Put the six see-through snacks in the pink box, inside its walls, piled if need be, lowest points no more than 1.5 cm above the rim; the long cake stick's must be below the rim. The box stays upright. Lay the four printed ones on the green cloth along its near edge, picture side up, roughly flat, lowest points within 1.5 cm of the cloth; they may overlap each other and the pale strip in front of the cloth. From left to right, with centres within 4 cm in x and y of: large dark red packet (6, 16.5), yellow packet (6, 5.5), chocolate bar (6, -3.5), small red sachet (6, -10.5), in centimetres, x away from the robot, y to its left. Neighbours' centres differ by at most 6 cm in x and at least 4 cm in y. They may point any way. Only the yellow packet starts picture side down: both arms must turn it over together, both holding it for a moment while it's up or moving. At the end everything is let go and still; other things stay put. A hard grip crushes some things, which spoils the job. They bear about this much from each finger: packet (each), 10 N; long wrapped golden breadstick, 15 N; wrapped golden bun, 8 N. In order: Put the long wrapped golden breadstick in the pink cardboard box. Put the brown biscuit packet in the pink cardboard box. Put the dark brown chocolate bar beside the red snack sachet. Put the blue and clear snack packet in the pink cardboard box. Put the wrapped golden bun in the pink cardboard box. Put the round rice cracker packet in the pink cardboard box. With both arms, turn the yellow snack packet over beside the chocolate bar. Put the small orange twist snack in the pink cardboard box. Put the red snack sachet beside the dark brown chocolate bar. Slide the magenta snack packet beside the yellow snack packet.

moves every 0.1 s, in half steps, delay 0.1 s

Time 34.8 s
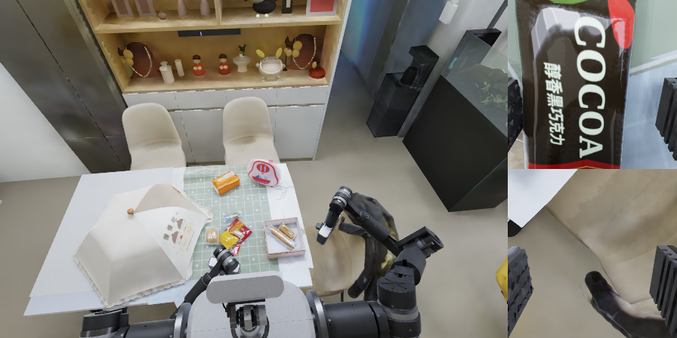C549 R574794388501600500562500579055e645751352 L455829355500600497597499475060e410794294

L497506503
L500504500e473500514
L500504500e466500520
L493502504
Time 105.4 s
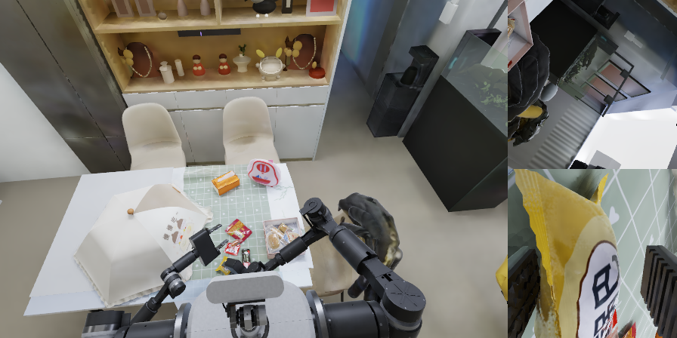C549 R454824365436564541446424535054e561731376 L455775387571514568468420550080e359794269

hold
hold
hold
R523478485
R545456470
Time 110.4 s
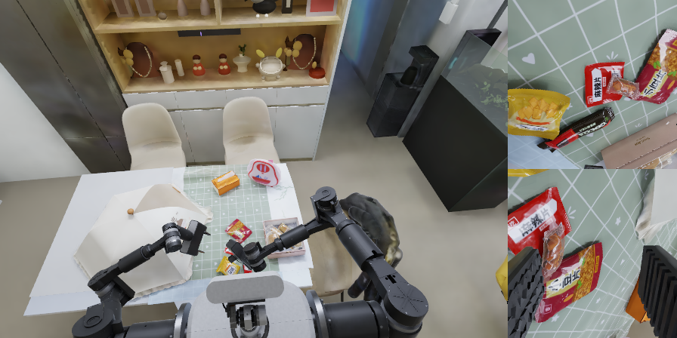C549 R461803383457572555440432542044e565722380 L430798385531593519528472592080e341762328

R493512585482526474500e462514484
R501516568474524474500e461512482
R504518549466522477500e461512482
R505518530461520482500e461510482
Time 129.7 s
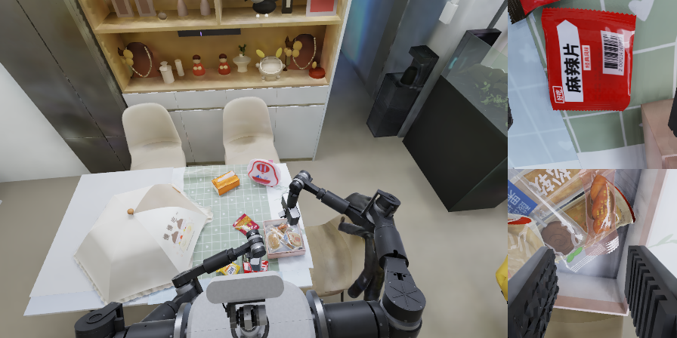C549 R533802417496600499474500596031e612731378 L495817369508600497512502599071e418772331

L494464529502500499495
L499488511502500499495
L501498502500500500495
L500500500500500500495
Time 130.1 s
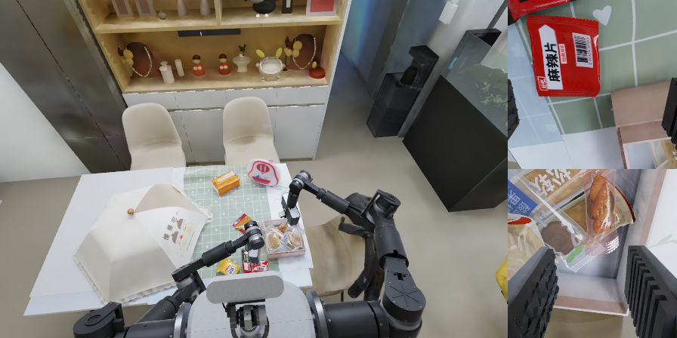C549 R533802417496600499474500596031e612731378 L494811374509600498512501599065e419769335

L500500500500500500495
L500500500500500500495
L500500500500500500495
L500500500500500500495
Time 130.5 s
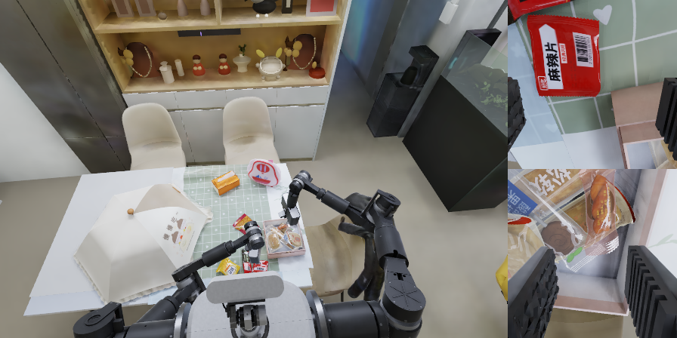C549 R533802417496600499474500596031e612731378 L494811374509600498512501599059e419769335

L500500500500500500495
L500500500500500500495
hold
hold
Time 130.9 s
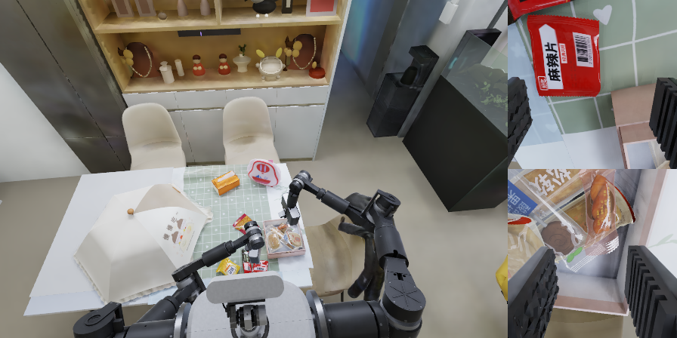C549 R533802417496600499474500596031e612731378 L494811374509600498512501599054e419769335

hold
L499502504501504502500e501496504
L498508515501510502500e500488513
L496514528501518504500e498478521
L490520545502524508500e499466532
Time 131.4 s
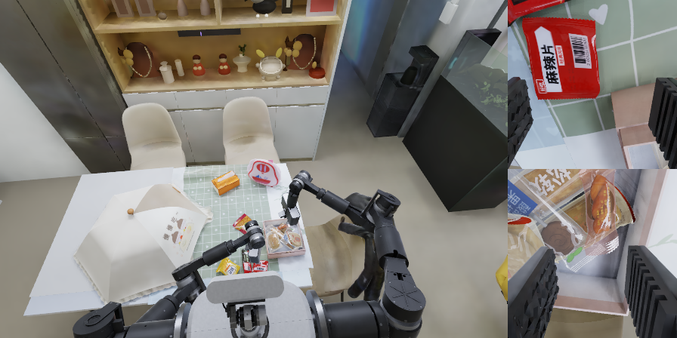C549 R533802417496600499474500596031e612731378 L494812375508600497518501598053e419767337

L485522563503530510500e497456540
L475522578505532509500e496448545
L465516594505530509500e494444545
L453510605507530508500e494438545
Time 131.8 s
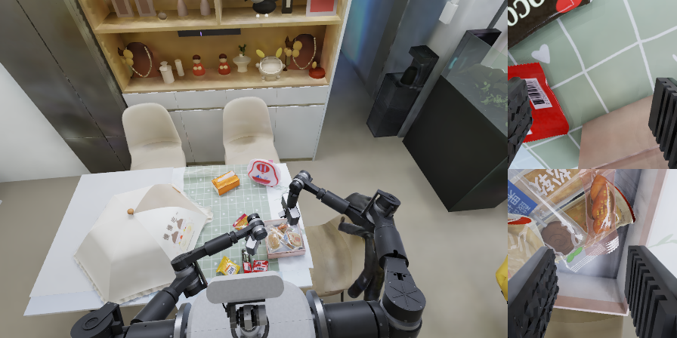C549 R533802417496600499474500596031e612731378 L491817388502600498541501591053e418758344

L447500613509528508500e496434543
L440490617509524508500e497434540
L440480615510520507500e498436536
L443472606512516505500e498442530
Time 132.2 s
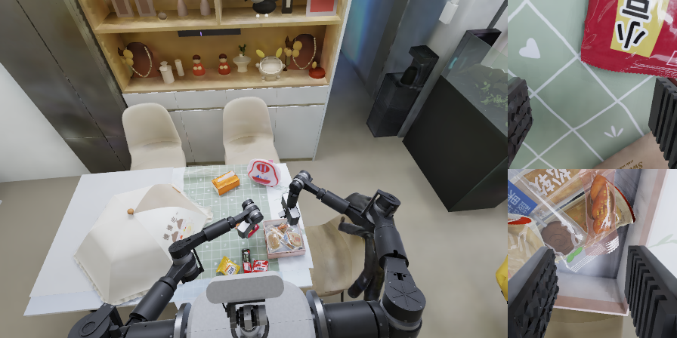C549 R533802417496600499474500596031e612731378 L481818410498600502559499581053e418746353

L448470592510514505500e498452523
L459474572507510504500e501462516
L475482545507504502500e498478509
L490490517e497494503
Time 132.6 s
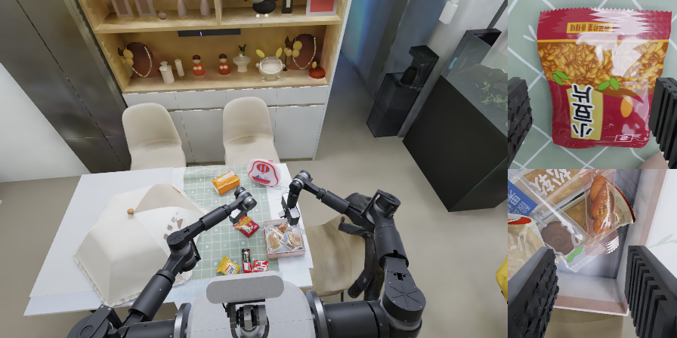C549 R533802417496600499474500596031e612731378 L471813427496600509566496575053e417737357

L497498503
hold
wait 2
L505508496500506500500e504498499
L518528491499518502500e514494498
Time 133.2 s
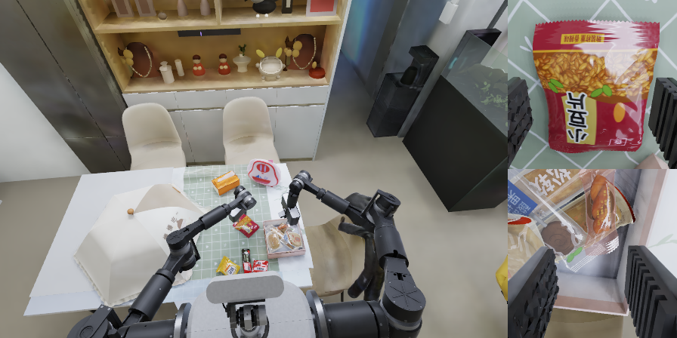C549 R533802417496600499474500596031e612731378 L471813428496599510567496574053e418736357

L525550486499532504500e526490497
L526562488502538506500e531492493
L519562493502538508500e533492492
L508552498504530507500e529492494
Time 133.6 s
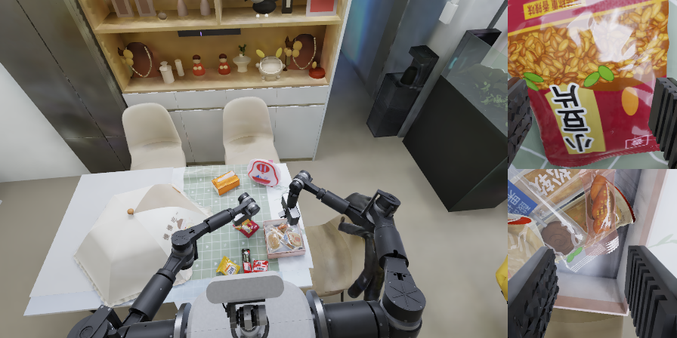C549 R533802417496600499474500596031e612731378 L477824425497599510583497556053e421735356

L501530502504518505500e515496496
L498512501501508504500e508498498
hold
hold
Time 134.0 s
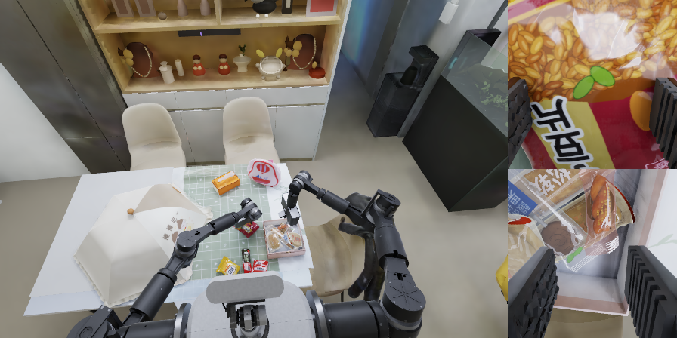C549 R533802417496600499474500596031e612731378 L477829425495599512589499546053e425734355

hold
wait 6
L499500502
L500502500
hold
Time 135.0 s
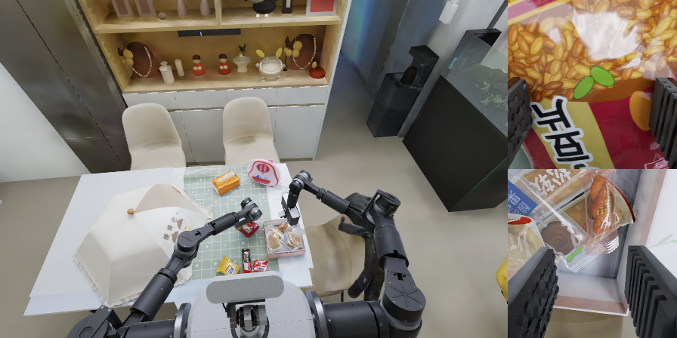C549 R533802417496600499474500596031e612731378 L477829426495599512589499546053e425734356

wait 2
L489500497500504500500
L477500494500506500500
L467502493498506499500
L467502493498508499500
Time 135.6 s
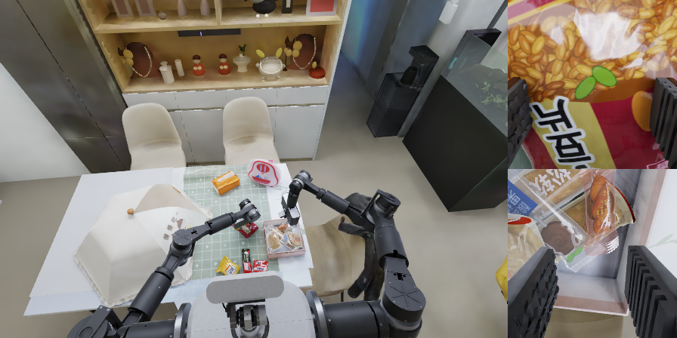C549 R533802417496600499474500596031e612731378 L475829424495599512590499543053e420734358

L467500493500508500500
L467500493500508500500
L474502495
L476502495498504501500
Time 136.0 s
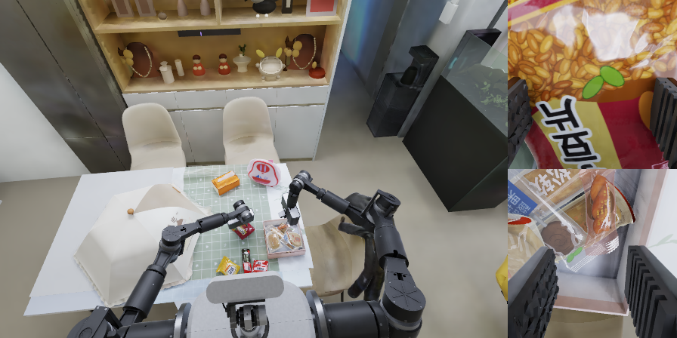C549 R533802417496600499474500596031e612731378 L470829422497599512593499538053e409733361

L472500491498508501500
L470500490499508498500
L468502491499508498500
L468502491498508501500
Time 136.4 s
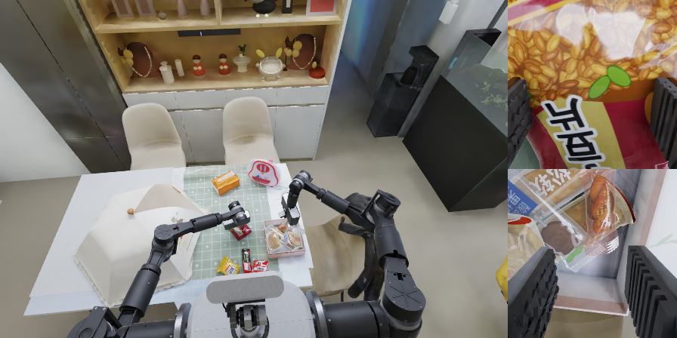C549 R533802417496600499474500596031e612731378 L465829421498599511595498532053e401733362

L470500490498508501500
L477500492
L475500493500506500500
L474502489498508501500
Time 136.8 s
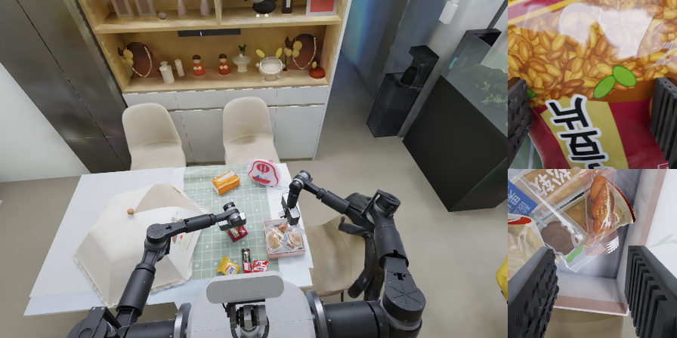C549 R533802417496600499474500596031e612731378 L460830419498599511596499527053e394732363

L469502488498508501500
L472500489500508500500
L469500488498508501500
L469502488498508501500
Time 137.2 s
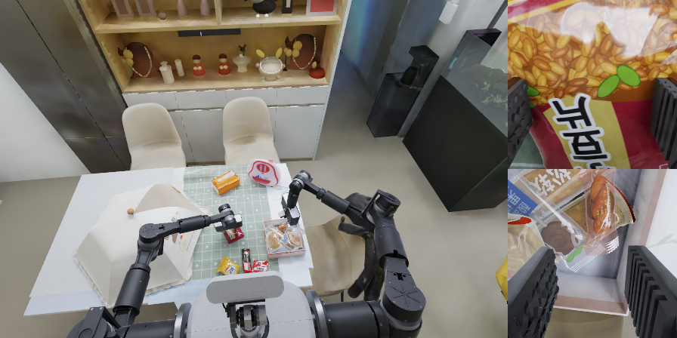C549 R533802417496600499474500596031e612731378 L455830416499599510598499521053e387732363

L476500490
L478500490500506500500
L475502486498508499500
L471502486498508499500
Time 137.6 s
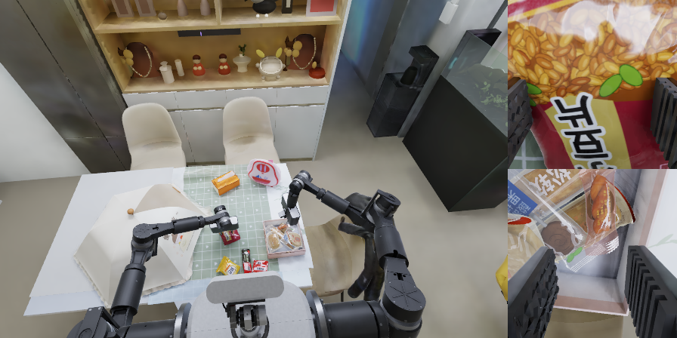C549 R533802417496600499474500596031e612731378 L450830414500600509599499516053e381732363

L471502486498508501500
L473500485498510501500
L473500487500510500500
L481502493
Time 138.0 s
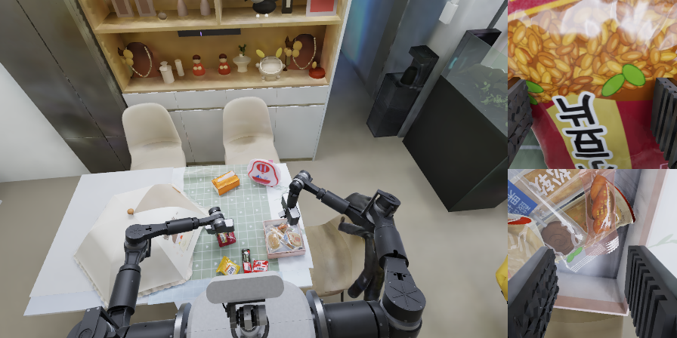C549 R533802417496600499474500596031e612731378 L445830411501600508600499509053e375731362

L483502490498504501500
L479502485498508501500
L474502483498510501500
L475500480498510501500
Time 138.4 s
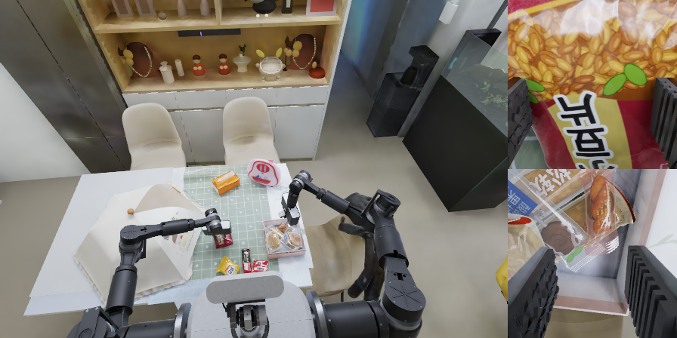C549 R533802417496600499474500596031e612731378 L441830408501600508600499504053e370731361

L476500482498510501500
L477502484498508501500
L479502483500508500500
L479502479500510500500
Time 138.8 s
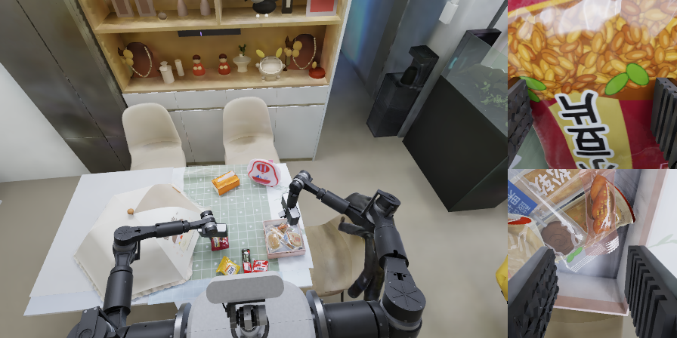C549 R533802417496600499474500596031e612731378 L437830405501600507600499497053e364731360

L479502477498510501500
L477500479498510501500e476490497
L479500479498510501500
L480500483498508501500
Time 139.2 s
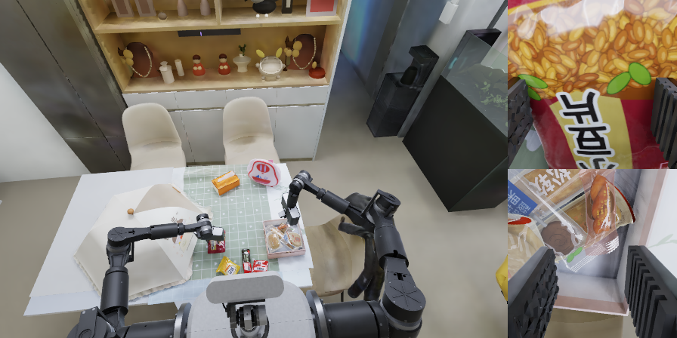C549 R533802417496600499474500596031e612731378 L433830401502600506599499489053e359730358

L484502480498506501500
L483504476498506501500
L484502473498508501500
L483502476500508500500
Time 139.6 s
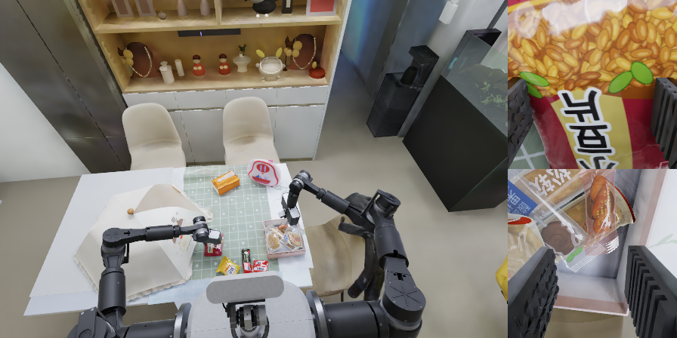C549 R533802417496600499474500596031e612731378 L430830396502600505599499484053e355729357

L485502475500506500500
L485502477498506501500
L489502476
L488502474
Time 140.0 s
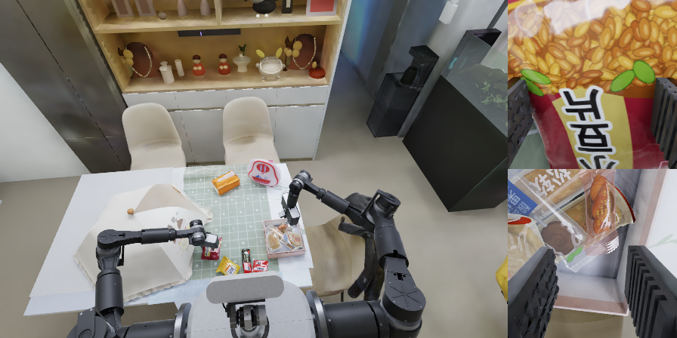C549 R533802417496600499474500596031e612731378 L427830392502600505598499479053e351729355

L489502470
L489502470498500501500
L490502472
L490502474498500501500
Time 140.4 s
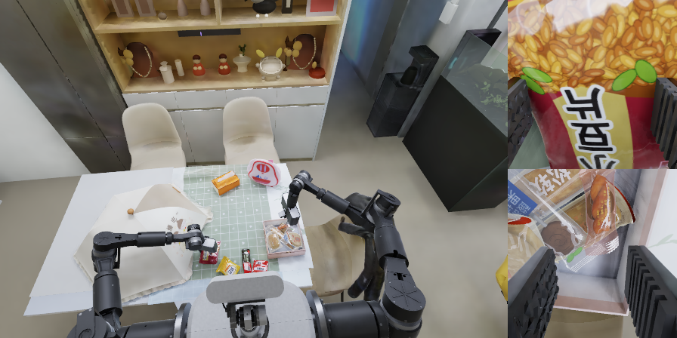C549 R533802417496600499474500596031e612731378 L425830386502600504598499479053e348730353

L490502474
L492502471498500501500
L494502471e490520486
L495502470498500501500e489524484
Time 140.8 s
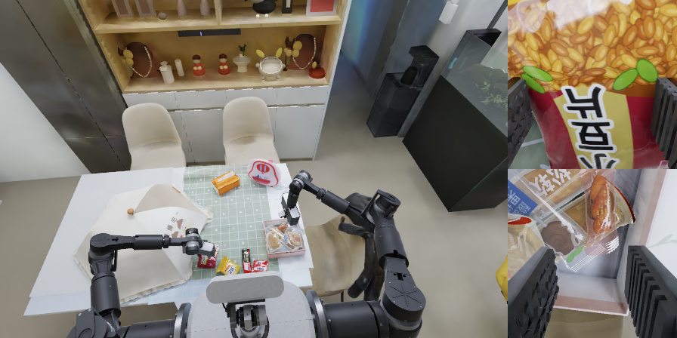C549 R533802417496600499474500596031e612731378 L423830381501600503598500479053e345731352

L496504466
L496502472498500501500
L496502472
L497504470496500501500
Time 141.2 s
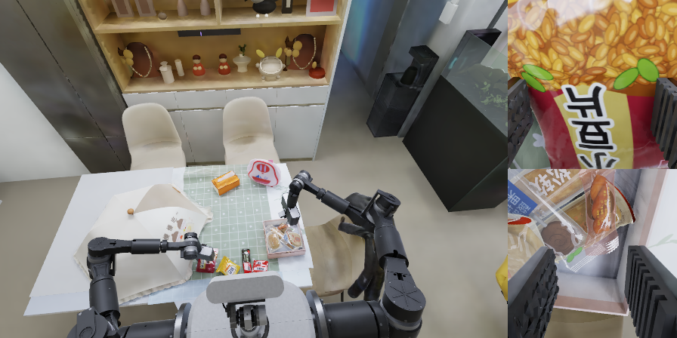C549 R533802417496600499474500596031e612731378 L423830375501600502598500479053e343734349

L499504467e493526483
L499502469e493530481
L501504466
L498502471
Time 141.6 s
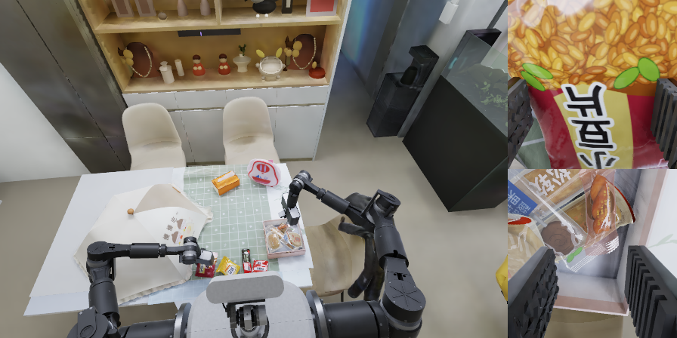C549 R533802417496600499474500596031e612731378 L422830369500600501598500479053e341737347

L499452482
L498404492e488474503
L502382506e490468507
L503384503
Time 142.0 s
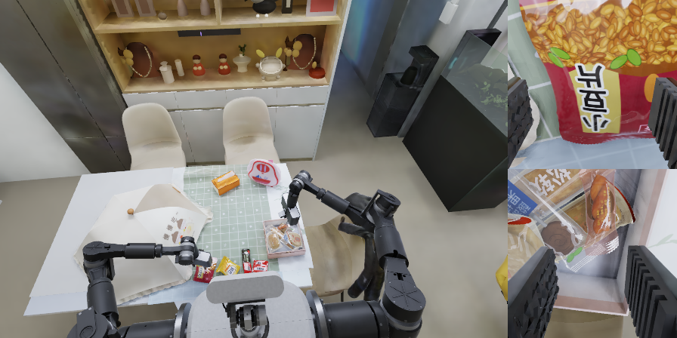C549 R533802417496600499474500596031e612731378 L422818365499600499598500479053e339735346

L504432505
L508486500e502502501
Le502490506
hold
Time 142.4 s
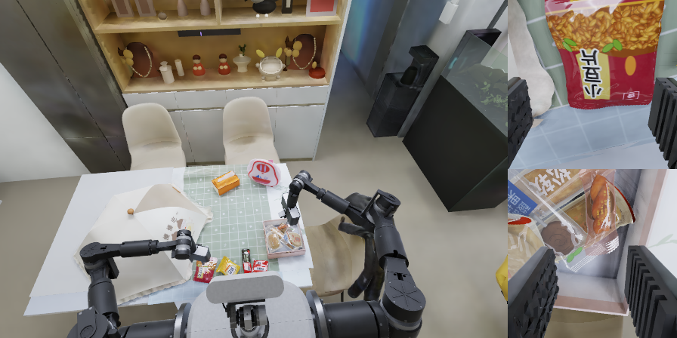C549 R533802417496600499474500596031e612731378 L422807366500600500598500479053e338736345

hold
hold
hold
hold
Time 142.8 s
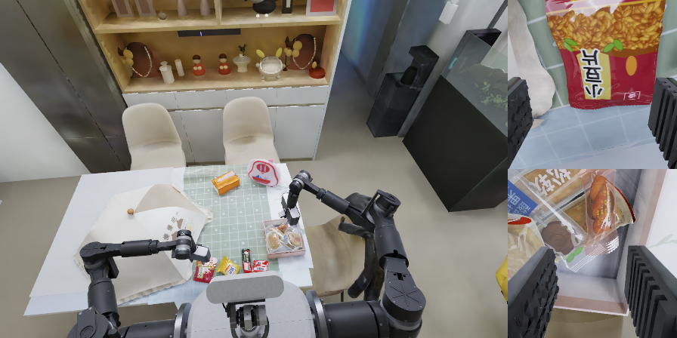C549 R533802417496600499474500596031e612731378 L422807366500600500598500479053e338735346

hold
hold
hold
hold
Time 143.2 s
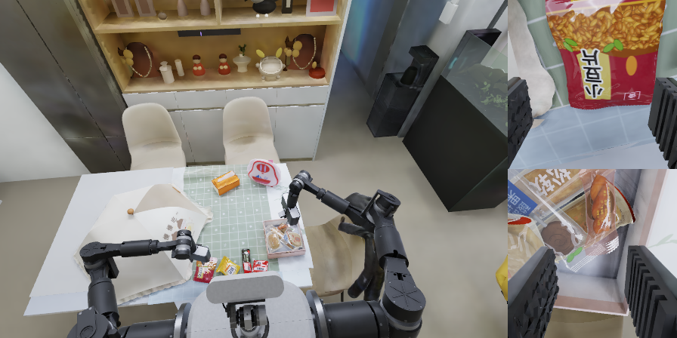C549 R533802417496600499474500596031e612731378 L422807366500600500598500479053e338735346

hold
hold
hold
hold
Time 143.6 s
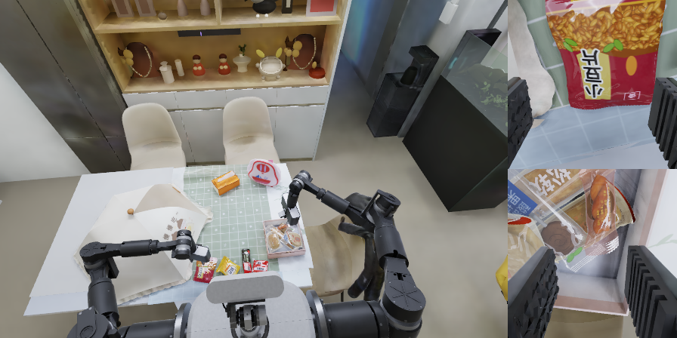C549 R533802417496600499474500596031e612731378 L422807366500600500598500479053e338735346

done
